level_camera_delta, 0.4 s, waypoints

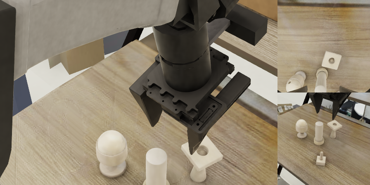R 46 463 388, 18 96 20, 72 1 -69, 66. Camera 590, 0 71 71, 100 0 0

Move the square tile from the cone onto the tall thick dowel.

R541520515496528521501
